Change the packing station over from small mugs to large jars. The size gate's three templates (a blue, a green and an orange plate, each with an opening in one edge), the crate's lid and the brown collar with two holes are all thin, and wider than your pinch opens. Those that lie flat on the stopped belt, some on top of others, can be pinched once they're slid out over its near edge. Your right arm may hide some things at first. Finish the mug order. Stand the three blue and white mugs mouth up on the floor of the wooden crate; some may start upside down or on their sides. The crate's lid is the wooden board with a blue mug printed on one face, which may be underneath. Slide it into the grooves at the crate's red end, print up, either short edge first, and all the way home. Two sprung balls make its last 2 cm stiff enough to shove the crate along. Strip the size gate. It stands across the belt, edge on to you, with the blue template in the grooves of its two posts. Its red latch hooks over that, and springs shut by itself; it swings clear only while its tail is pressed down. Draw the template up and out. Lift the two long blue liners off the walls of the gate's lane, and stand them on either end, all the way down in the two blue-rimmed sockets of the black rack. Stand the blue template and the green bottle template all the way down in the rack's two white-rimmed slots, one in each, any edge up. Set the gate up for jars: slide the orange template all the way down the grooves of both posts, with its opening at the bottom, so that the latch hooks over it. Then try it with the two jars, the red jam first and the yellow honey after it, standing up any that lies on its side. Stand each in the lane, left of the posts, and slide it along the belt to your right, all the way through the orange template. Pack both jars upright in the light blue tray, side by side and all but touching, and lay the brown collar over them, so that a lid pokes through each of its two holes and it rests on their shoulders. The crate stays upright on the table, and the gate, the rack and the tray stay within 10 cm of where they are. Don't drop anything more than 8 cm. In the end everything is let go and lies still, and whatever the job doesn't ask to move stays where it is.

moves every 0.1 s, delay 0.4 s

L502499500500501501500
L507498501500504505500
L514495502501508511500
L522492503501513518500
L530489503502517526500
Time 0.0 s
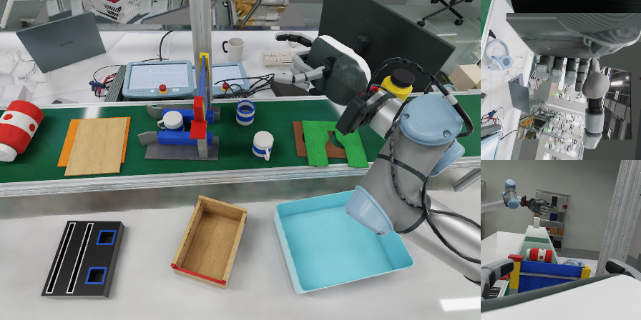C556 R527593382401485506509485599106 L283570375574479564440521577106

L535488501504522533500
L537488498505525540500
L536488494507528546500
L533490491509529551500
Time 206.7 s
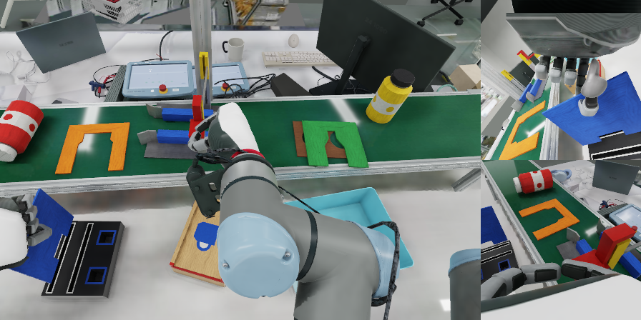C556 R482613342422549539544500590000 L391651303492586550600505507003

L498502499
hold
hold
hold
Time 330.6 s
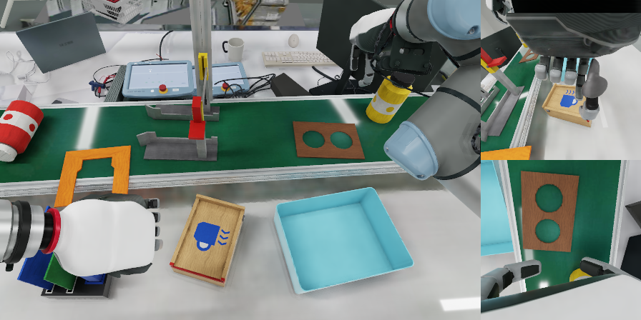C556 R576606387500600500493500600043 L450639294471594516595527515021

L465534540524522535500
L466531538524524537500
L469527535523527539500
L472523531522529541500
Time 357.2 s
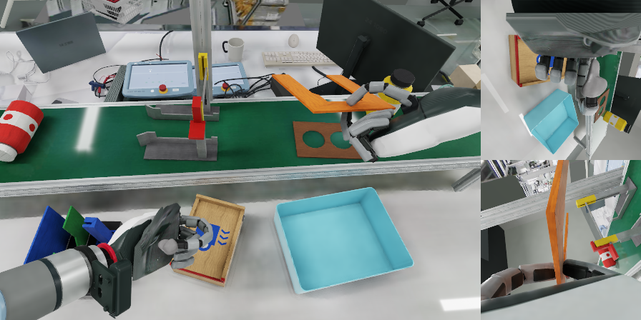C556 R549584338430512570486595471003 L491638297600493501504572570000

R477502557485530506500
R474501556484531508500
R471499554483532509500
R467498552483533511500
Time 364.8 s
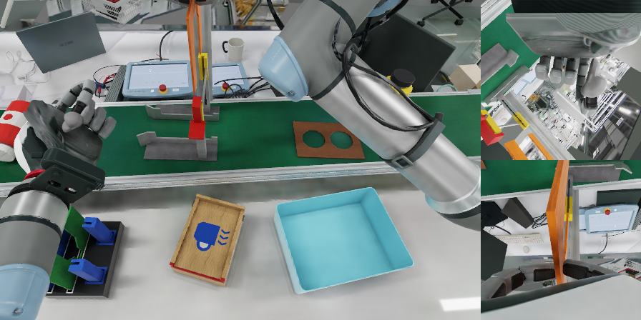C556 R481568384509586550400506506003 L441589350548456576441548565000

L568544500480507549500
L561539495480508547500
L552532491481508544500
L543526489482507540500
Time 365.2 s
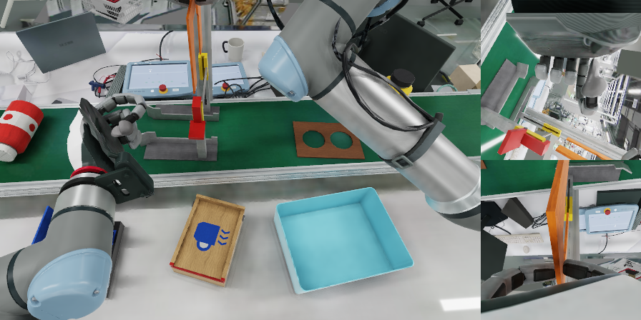C556 R481568384509586550400506506003 L457600352561484578430534562000

L534519488484506535500
L526514488487505529500
L518509490490504521500
L512505493494503513500
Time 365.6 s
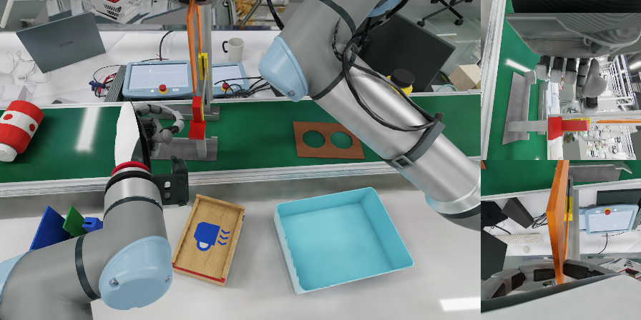C556 R481568384509586550400506506003 L473610352564526572424512563000

L507503496496502508500
L505502498498501504500
L503501499
L503501499
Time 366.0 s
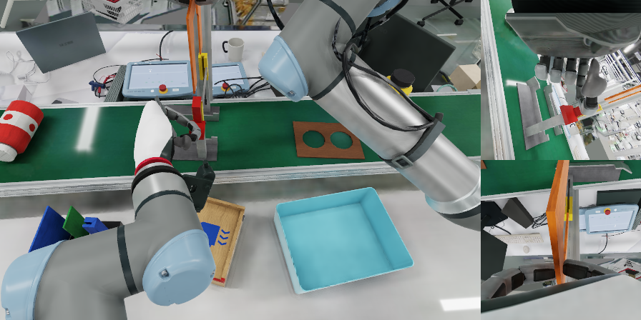C556 R481568384509586550400506506003 L478613349558547566424501565000

L502501499
L502501499
hold
hold
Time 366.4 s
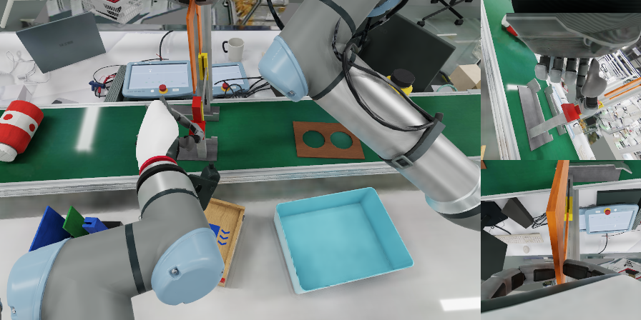C556 R481568384509586550400506506003 L479613349557550565425500566000

hold
hold
hold
R500501502498499499500 L499504503
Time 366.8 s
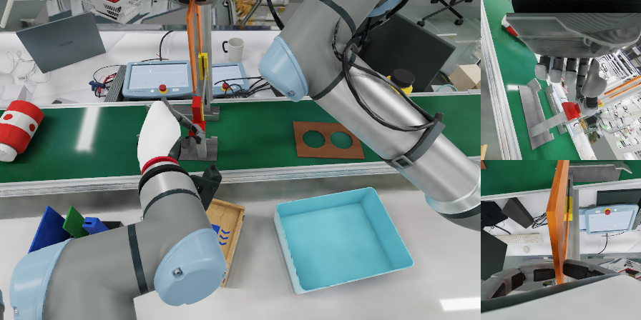C556 R481568384509586550400506506003 L480614348557550565425500566000

R500502505495499499500 L499508505
R500503505494499499500 L499510506
R500502507493499499500 L498513508
R500503508492499499500 L498513508
R500502507493499499500 L498511507
R500501505495499499500 L498511505
R500500503497499500500 L498510503
L498510502
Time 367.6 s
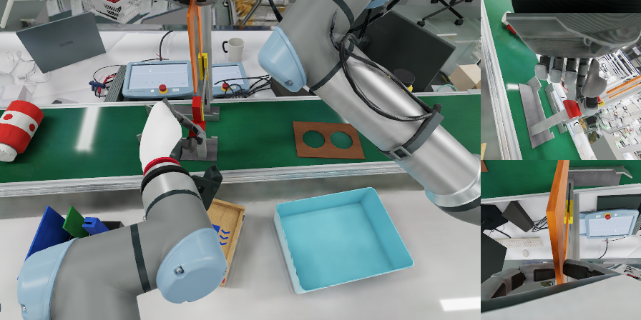C556 R481569385509588546400507505003 L480616349558550565425500566000

L498510501
L498510501
L498510500
L499509500
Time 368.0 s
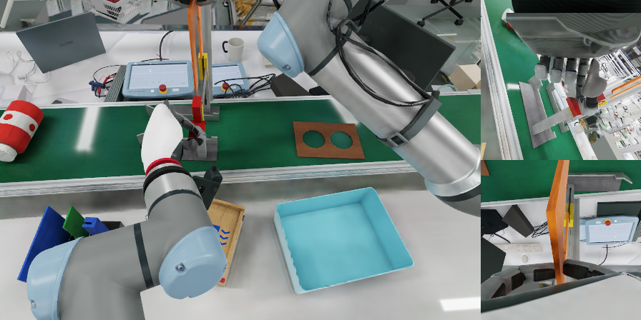C556 R481570387509591542400508504003 L480618351558550565425500566000

L499509500
L499508500
L499508500
R500501500 L499506500
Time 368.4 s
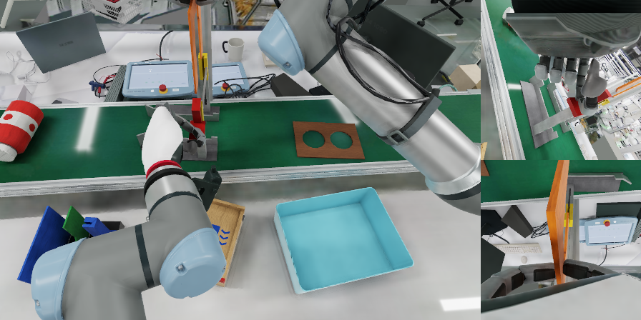C556 R481570387509591541400508503003 L479620351557550565425500566000

R500502500 L499505499
R500503500 L500504499
R500504500 L500503499
R500505500 L500503499
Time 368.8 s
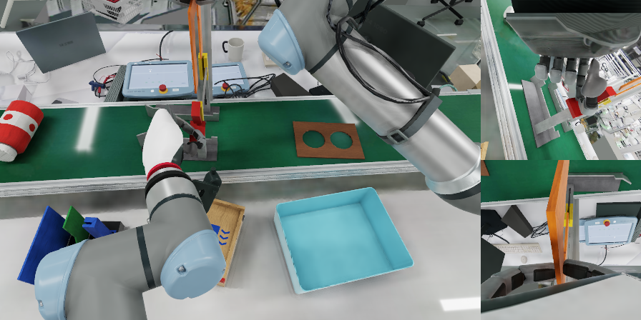C556 R481569387509591541400508503003 L479622351557550565425500566000

R500507499 L499502500
R500508499 L499502500
R499508499
R499508499
R499508499
R500508499
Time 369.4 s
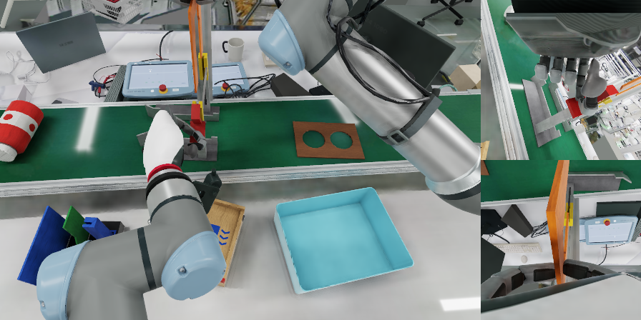C556 R481570387509591542400508504003 L480622351557550565425500566000

R500508499
R500507499
R500506499
R500505499
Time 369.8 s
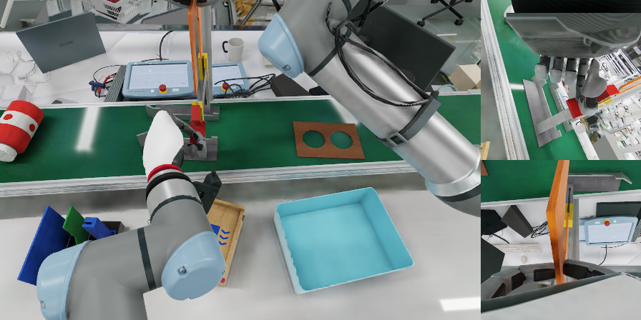C556 R481571387509591542400508504003 L479623351557550565425500566000

R500505499
R500504499
R499503499
hold
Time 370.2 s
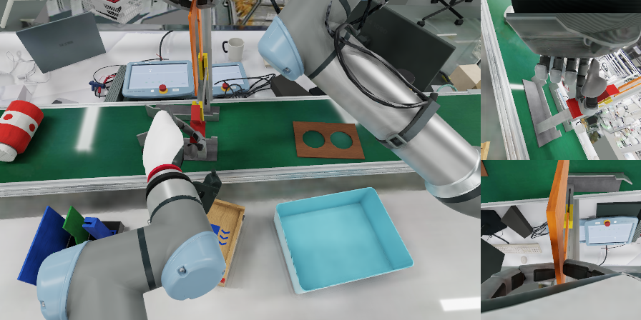C556 R481572387509591542400508504003 L479623351557550565425500566000

hold
hold
hold
hold
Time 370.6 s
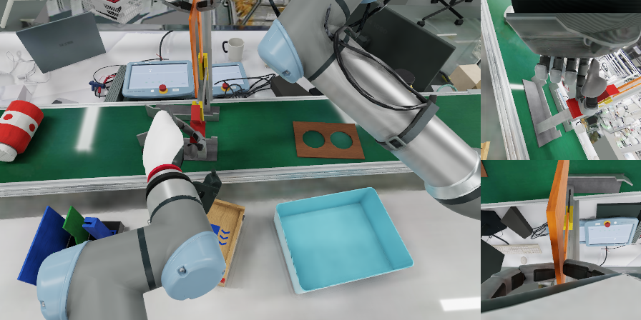C556 R481573387509591541400508503003 L479623351557550565425500566000

R501501500
R501503501
R501505501
R501507500
R500508500
R500509500
R500507501
R500506502
R500505503
